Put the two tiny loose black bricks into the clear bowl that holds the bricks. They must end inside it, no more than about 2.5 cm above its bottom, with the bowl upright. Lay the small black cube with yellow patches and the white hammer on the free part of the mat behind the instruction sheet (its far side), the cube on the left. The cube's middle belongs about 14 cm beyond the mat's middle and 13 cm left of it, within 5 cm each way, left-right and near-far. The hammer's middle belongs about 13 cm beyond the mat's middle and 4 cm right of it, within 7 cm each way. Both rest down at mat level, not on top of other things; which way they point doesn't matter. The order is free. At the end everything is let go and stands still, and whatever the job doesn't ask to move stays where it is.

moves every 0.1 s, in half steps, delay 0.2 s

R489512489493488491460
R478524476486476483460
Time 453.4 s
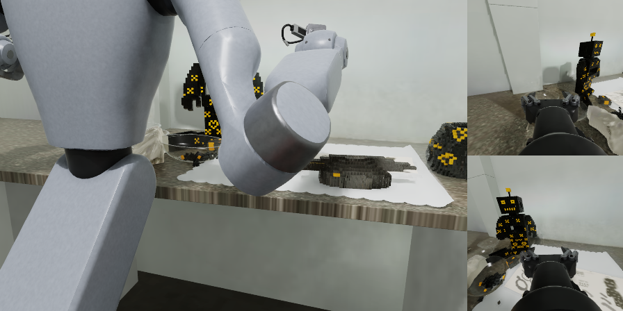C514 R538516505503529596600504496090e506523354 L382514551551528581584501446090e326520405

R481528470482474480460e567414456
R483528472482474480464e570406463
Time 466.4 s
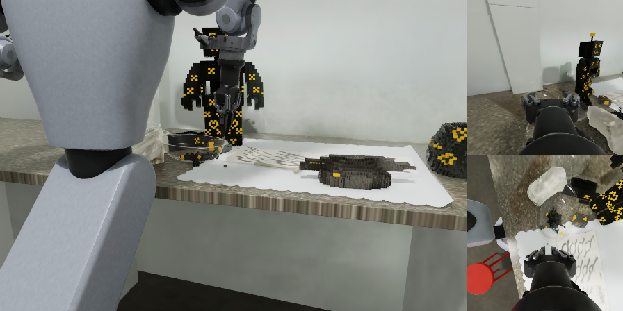C514 R489544489491599507549499587019e529397444 L382514551551528581584501446090e326520405

R505554490500522504500e502524540
R505544494498514500500
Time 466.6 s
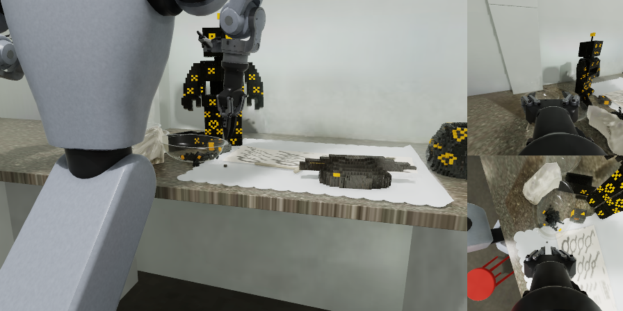C514 R491547489490599509557498582019e530398444 L382514551551528581584501446090e326520405

R498536498498508500500
R495530506500506500500
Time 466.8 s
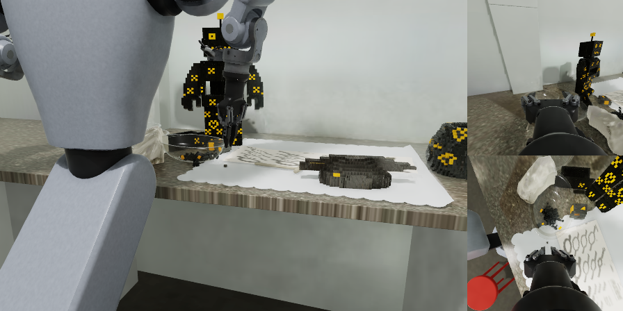C514 R491552488490599509562499578019e530401448 L382514551551528581584501446090e326520405

R497524506
R497518506500504502500
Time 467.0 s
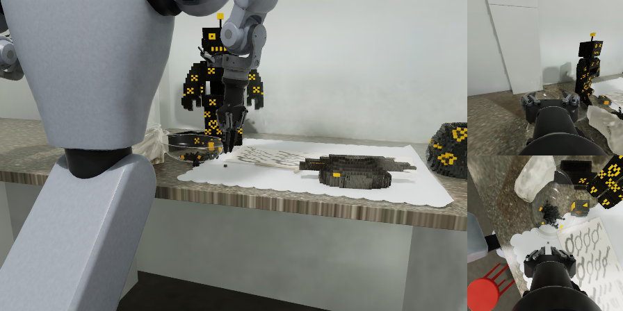C514 R490557488490599509565499576019e531404452 L382514551551528581584501446090e326520405

R499516506
R499514506
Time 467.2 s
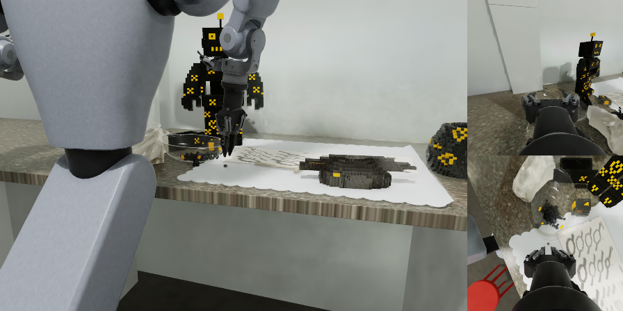C514 R490558488490599509565500576019e531405454 L382514551551528581584501446090e326520405

R500514504
R499514506
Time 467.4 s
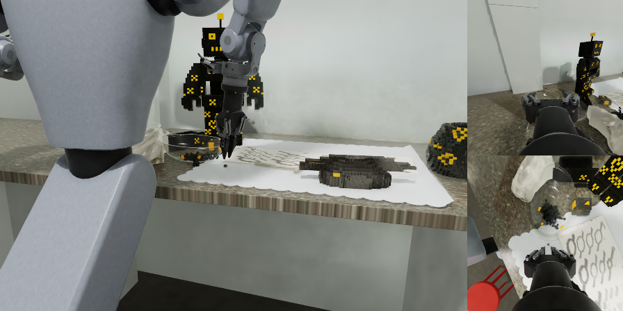C514 R490560488489599509566500575019e532406455 L382514551551528581584501446090e326520405

R499512506
R502506504
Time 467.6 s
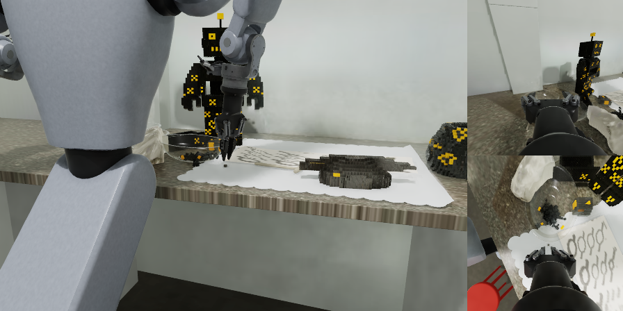C514 R489561489489599509566500575019e532407456 L382514551551528581584501446090e326520405

R502502502
R502502502
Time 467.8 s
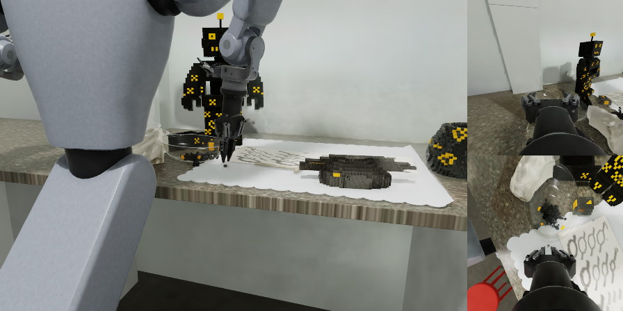C514 R489562489489599509566500575019e532408457 L382514551551528581584501446090e326520405

R502502502
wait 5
R502508504
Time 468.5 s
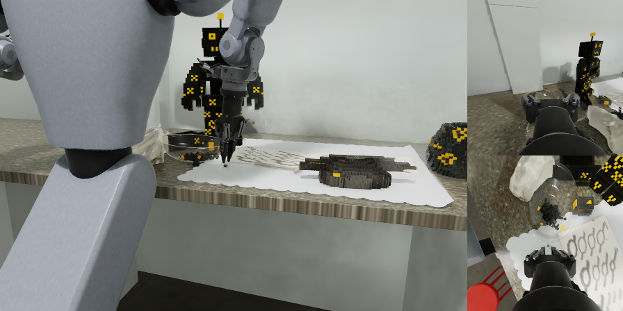C514 R489562489489599509566500575019e532408458 L382514551551528581584501446090e326520405

R501514508
R499516506
R498514504
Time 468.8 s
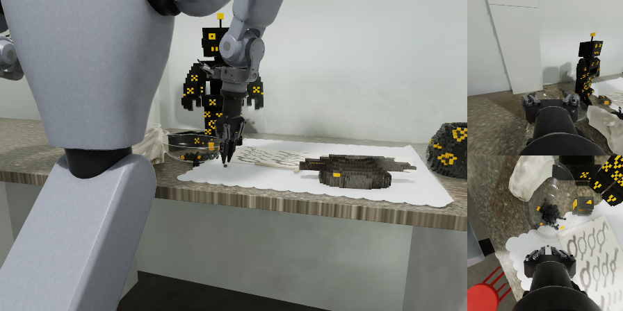C514 R489563490489599509566500575019e532409459 L382514551551528581584501446090e326520405

R500508500500500500481
R500504500500500500482
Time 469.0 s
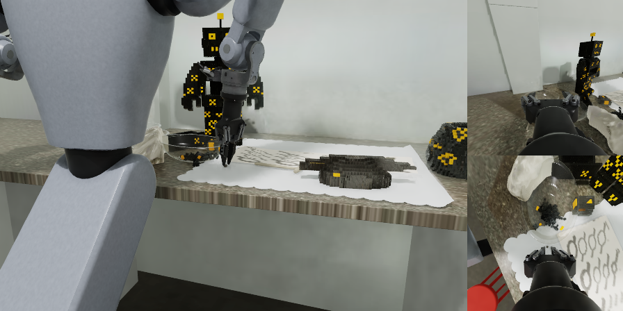C514 R489565490489599509566500575019e532410460 L382514551551528581584501446090e326520405

R500502500500500500490
hold
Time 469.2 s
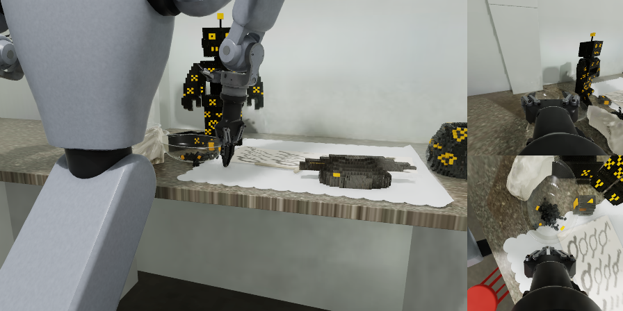C514 R489565490489599509566500575006e532411461 L382514551551528581584501446090e326520405

R502490498
R504480496
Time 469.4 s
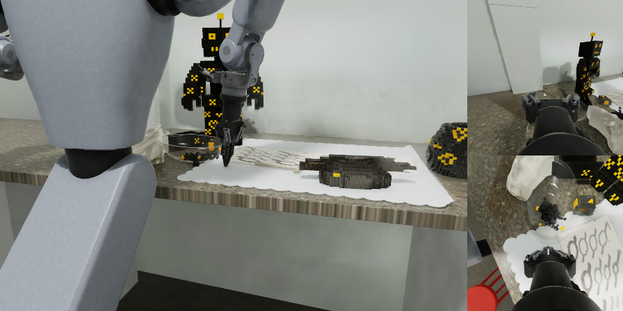C514 R489565490489599509566500575006e532411460 L382514551551528581584501446090e326520405

R507460495
R507448493
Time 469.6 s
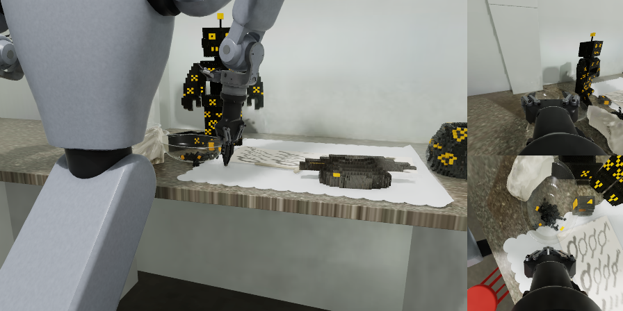C514 R489564490489599510566500575006e532410459 L382514551551528581584501446090e326520405

R507432493
R509422489
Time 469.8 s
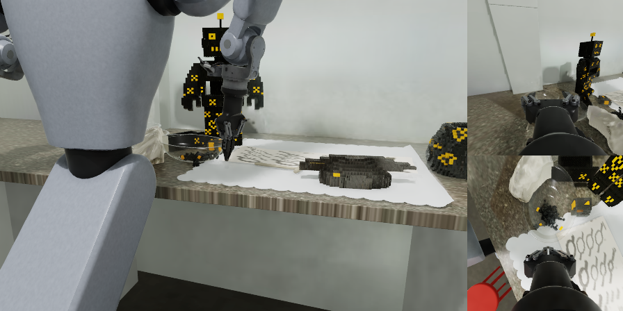C514 R490560490489599509566500575006e532406456 L382514551551528581584501446090e326520405

R507452495
R504486498
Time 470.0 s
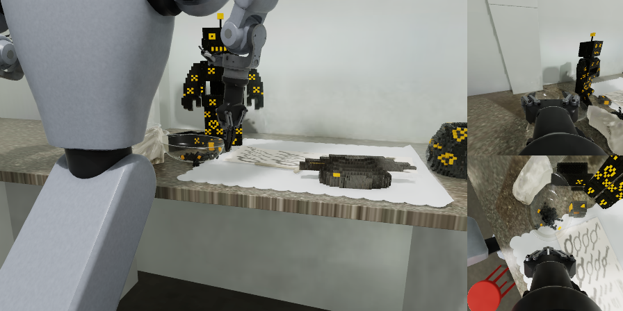C514 R490553489489599509566500575006e531402450 L382514551551528581584501446090e326520405

R501500494
R501500494
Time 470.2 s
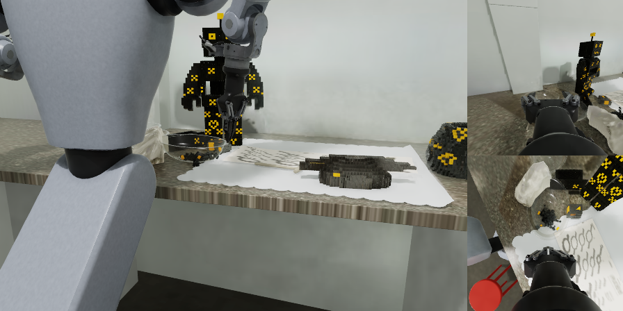C514 R491549489489599510566500575006e530399445 L382514551551528581584501446090e326520405

R500500496
hold
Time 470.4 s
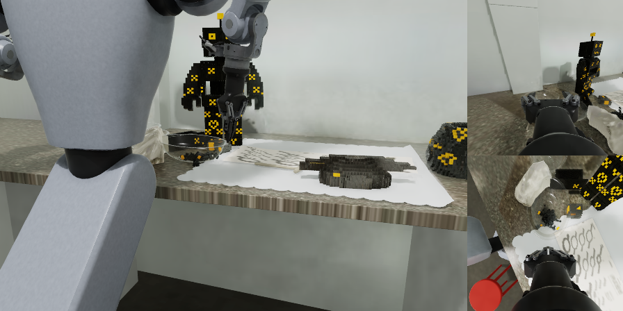C514 R491549489489599510566500575005e531399445 L382514551551528581584501446090e326520405

hold
hold
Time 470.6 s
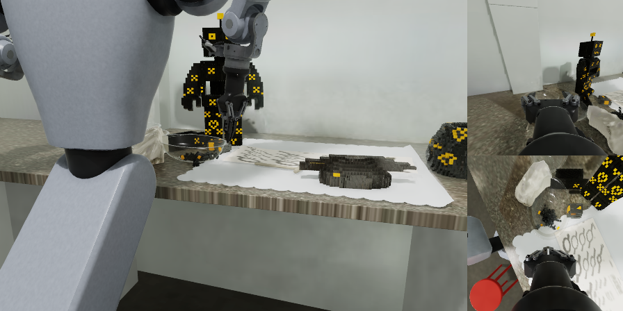C514 R491549489489599510566500575005e530399445 L382514551551528581584501446090e326520405

R480496520500484498496
R458494540500468496496
R468496535502478496496
R471500533500478496496e454494540
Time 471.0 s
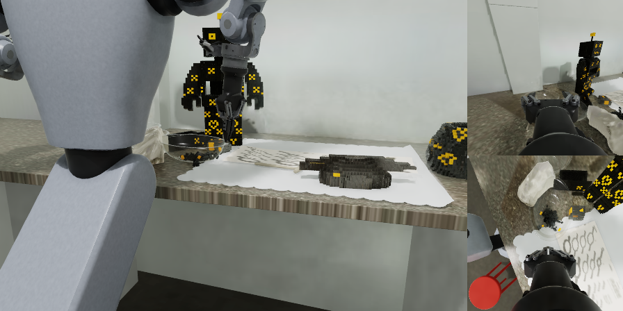C514 R488548491489599508560500580005e529398447 L382514551551528581584501446090e326520405

R462502538500468496496e449498549
R455502550502462496496
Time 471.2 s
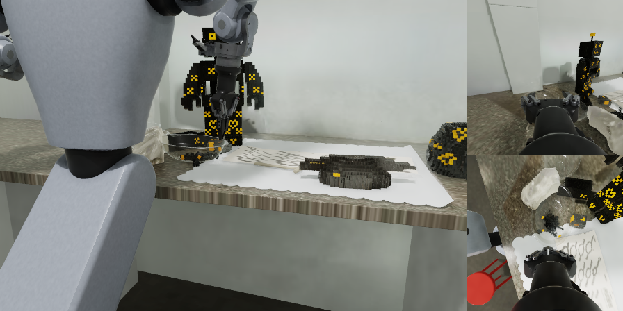C514 R485548494490599507552499586005e523398453 L382514551551528581584501446090e326520405

R457502546500462496496
R458502544500462496496
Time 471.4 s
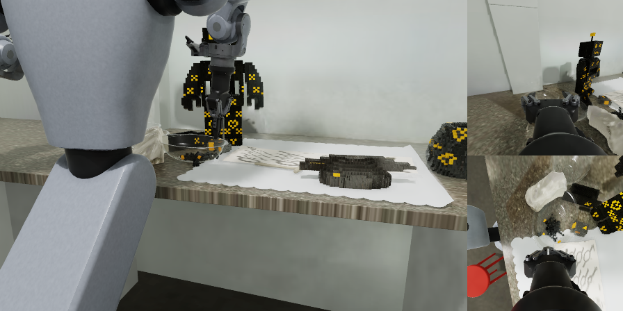C514 R480548498491599506539498592005e518398458 L382514551551528581584501446090e326520405

R458504544500462496496e486524539
R458504544500462496496e498532538
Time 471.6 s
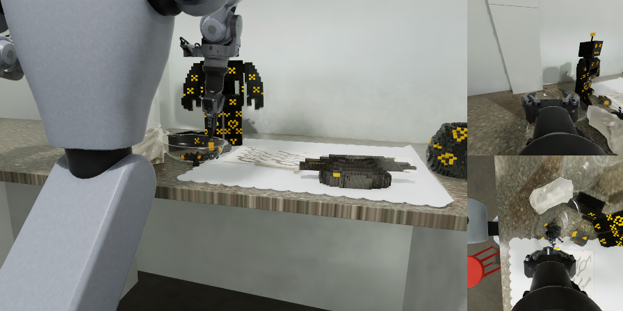C514 R477548501492600505529498596005e515399461 L382514551551528581584501446090e326520405

R454504544500464498496
R456508542500464496496
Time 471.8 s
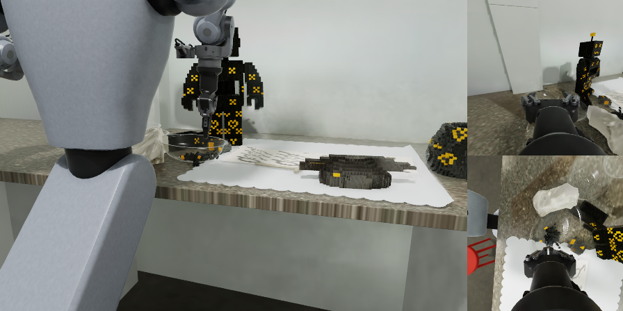C514 R474549505494600503515498599005e513401465 L382514551551528581584501446090e326520405

R458512542500462496496e490536541
R458518542500462496496e504550545
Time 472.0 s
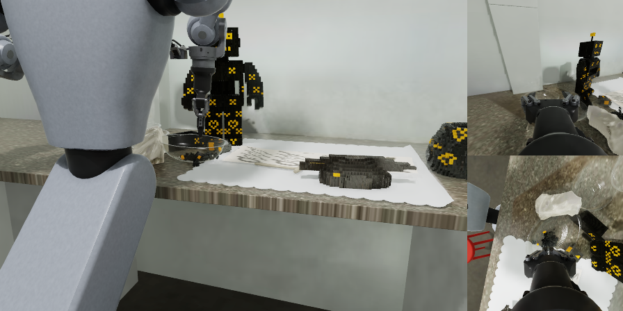C514 R469549509494600502501498600005e511403469 L382514551551528581584501446090e326520405

R456526540500464498496
R458536534500464498496
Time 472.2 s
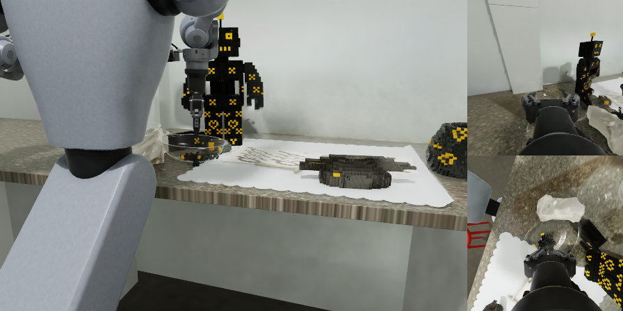C514 R465552514497600501483498599005e509408474 L382514551551528581584501446090e326520405

R465544533500464498496e490558545
R474542524500472498496e510564539
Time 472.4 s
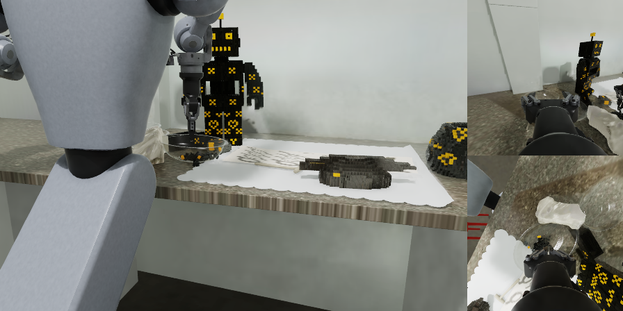C514 R462554516498600501473498596005e508411477 L382514551551528581584501446090e326520405

R476538516498480500496
R483528510498486500496
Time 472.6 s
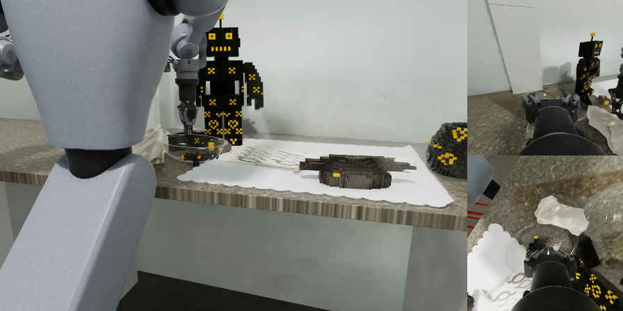C514 R460558519499600501461499592005e506416482 L382514551551528581584501446090e326520405

R489522507500490500496e521542516
R498514504500494500515e539544508
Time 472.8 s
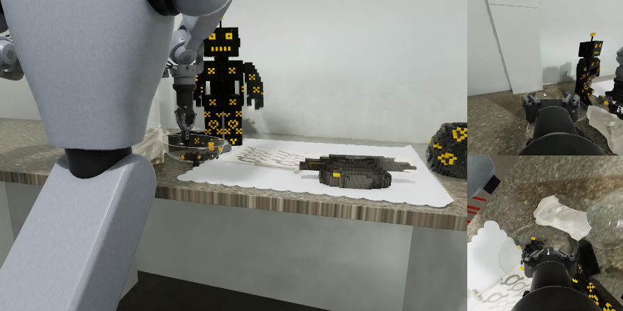C514 R458562520499600500455499589005e506421484 L382514551551528581584501446090e326520405

R490506499500500502515
R496476504500500502512
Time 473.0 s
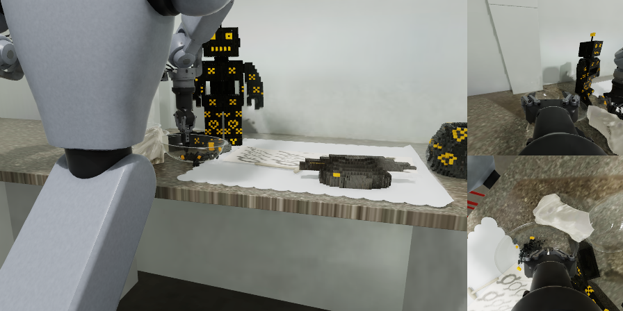C514 R458564521500600500452500588007e508425486 L382514551551528581584501446090e326520405

R504452504e540496482
R524424518e558486465
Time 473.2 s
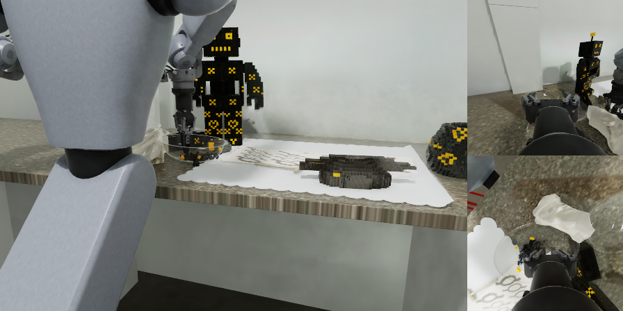C514 R458563520500600500452500588019e511425485 L382514551551528581584501446090e326520405

R536412524
R524442522
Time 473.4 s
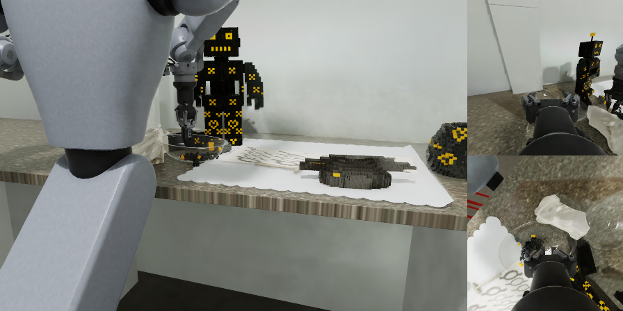C514 R460558521501600500452500588019e514424483 L382514551551528581584501446090e326520405

R505480513
hold
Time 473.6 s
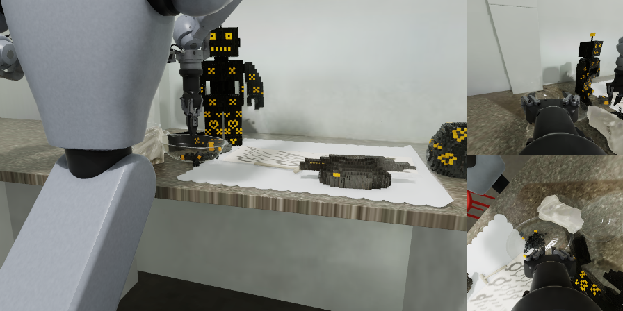C514 R464550523500600500452500588019e519422479 L382514551551528581584501446090e326520405

hold
hold
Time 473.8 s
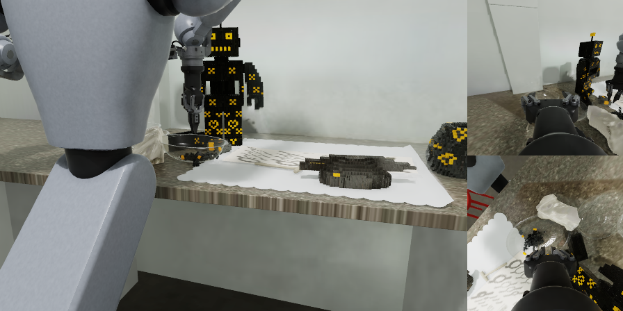C514 R464548524500600500452500588019e519421478 L382514551551528581584501446090e326520405

hold
R523496514500488500540
R550492527500476500540
R567496537502476498540
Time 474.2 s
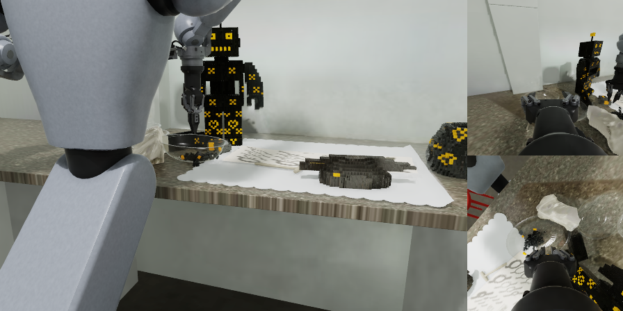C514 R464548524499600500450500586025e519420478 L382514551551528581584501446090e326520405

R559502532502478500528e535518489
R546504523500482500516e533524491
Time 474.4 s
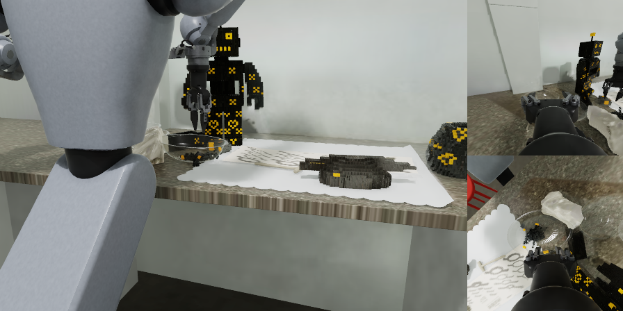C514 R471548528500600500439499580061e522421477 L382514551551528581584501446090e326520405

R530510517500488500507
R521512514500490500500
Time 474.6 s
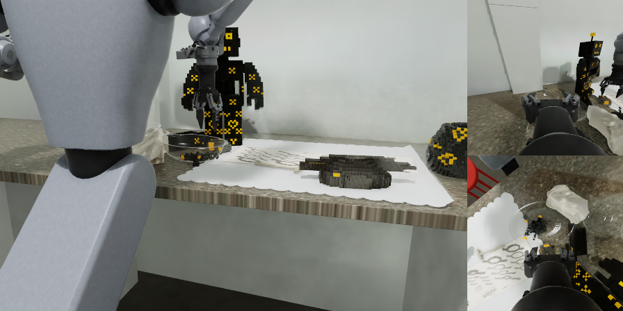C514 R476548530500600501435500576073e524422476 L382514551551528581584501446090e326520405

R521512512500492500500
R519512510500494500500
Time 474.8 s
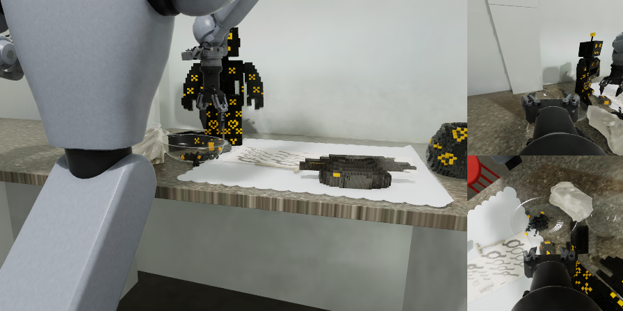C514 R478549531500600500431500572077e526423476 L382514551551528581584501446090e326520405

R513510507e516518500
R511510507e516520500
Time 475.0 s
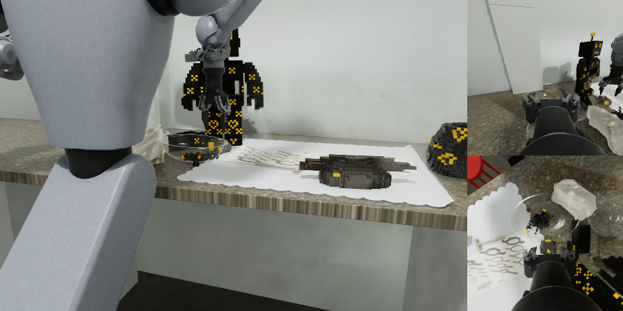C514 R480550532500600500429500570077e526424476 L382514551551528581584501446090e326520405

R507510507
R507512507502498500500
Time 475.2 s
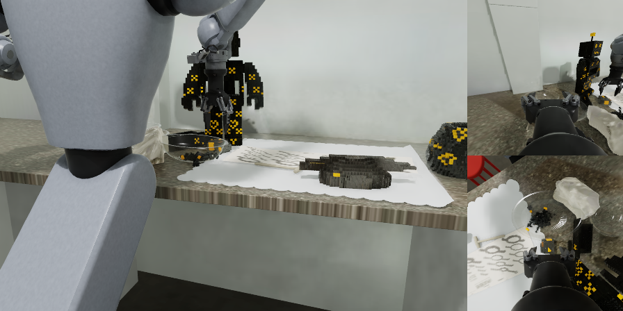C514 R481551533500600500428500570077e527426476 L382514551551528581584501446090e326520405

R509512507
R506508501
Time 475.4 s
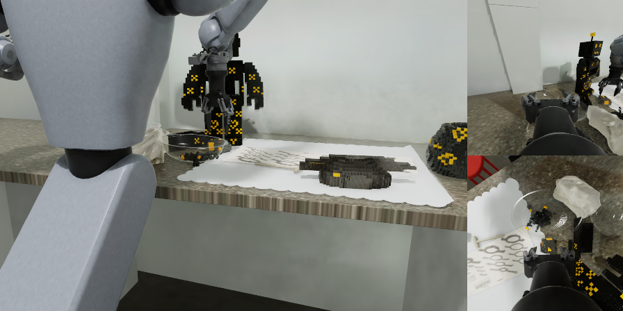C514 R482552533500600501428500569077e528427476 L382514551551528581584501446090e326520405

R504504500
hold
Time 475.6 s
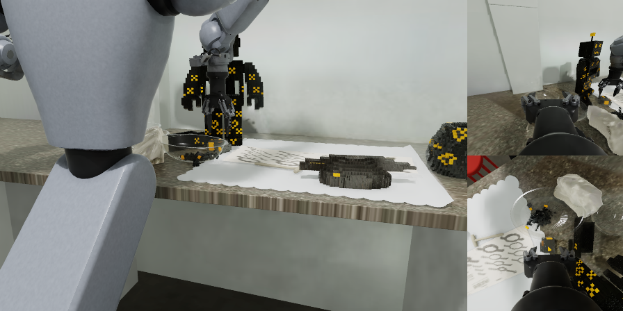C514 R483553533500600501427499569077e528428476 L382514551551528581584501446090e326520405

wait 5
R502516500500502502500
R502532500498504502500
R504538496
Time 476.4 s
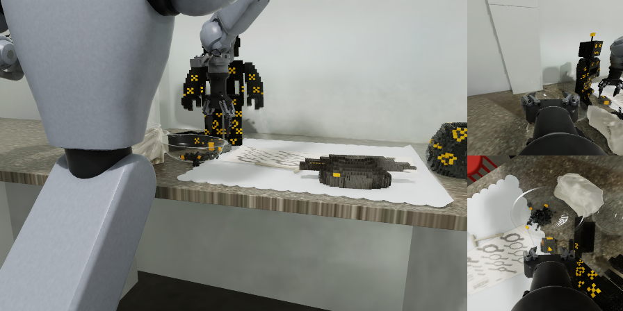C514 R483554534499600501428499569077e529429477 L382514551551528581584501446090e326520405

R500532500
R500526500
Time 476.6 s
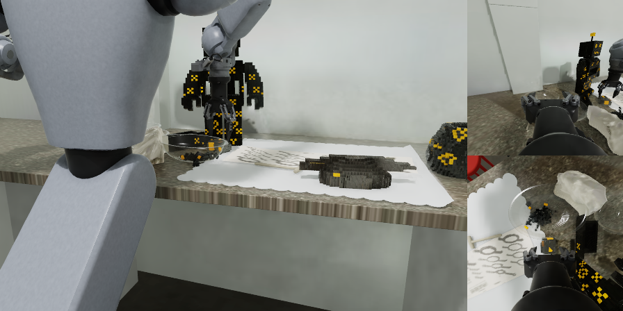C514 R483558533499600500429499570077e529431478 L382514551551528581584501446090e326520405

R500520500
R500512500500500500463e508516501
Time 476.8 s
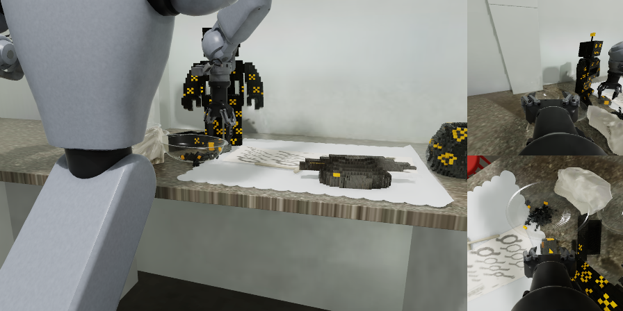C514 R483560533499600500429499570077e529432478 L382514551551528581584501446090e326520405

R498504500500500500463e510514499
R496498500500500500473
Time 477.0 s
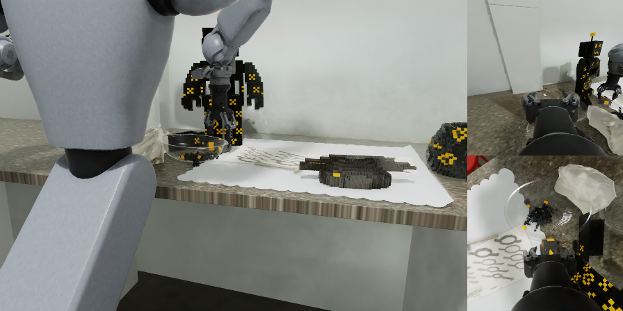C514 R484562533499600500429499570072e529433479 L382514551551528581584501446090e326520405

R498498502500500500486
R504492504500500500486
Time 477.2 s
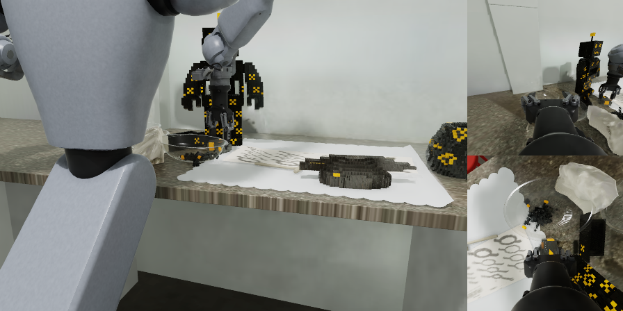C514 R484563533499600500429499570056e530435479 L382514551551528581584501446090e326520405

R509488507500500500486
R517478512
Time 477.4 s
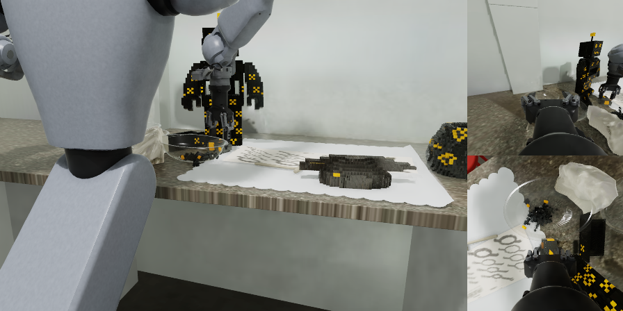C514 R484562533499600500429500570056e530435479 L382514551551528581584501446090e326520405

R525472514
R534458517
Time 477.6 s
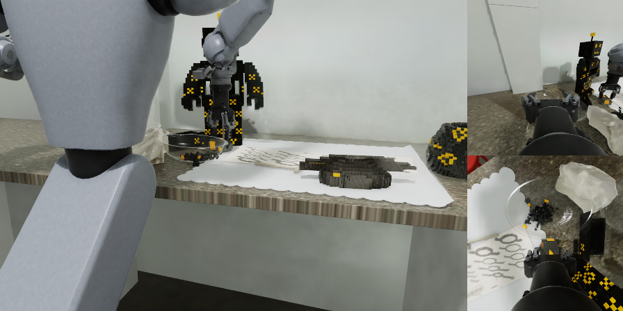C514 R485561534499600500429500570056e530434478 L382514551551528581584501446090e326520405

R543448516
R527464513
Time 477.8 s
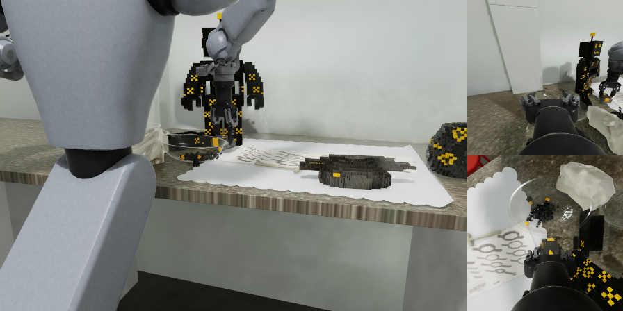C514 R488558535499600500429500570056e531433477 L382514551551528581584501446090e326520405

R507488507
hold
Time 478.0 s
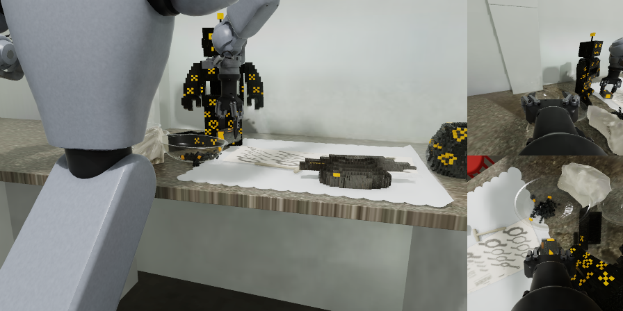C514 R492554536499600500429500570056e533431475 L382514551551528581584501446090e326520405

hold
R528498497500510500490
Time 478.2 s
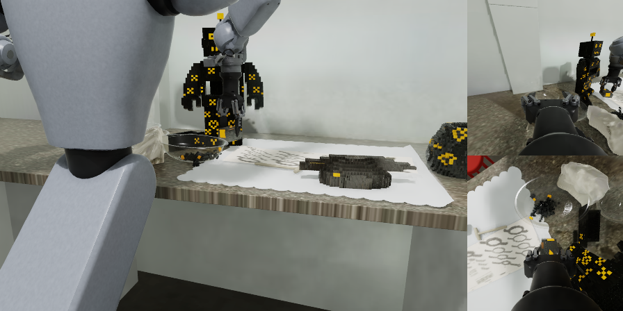C514 R492553537499600500429499571056e533431474 L382514551551528581584501446090e326520405

R559496496500520500490
R565496496500520498490
R560496500500524500490
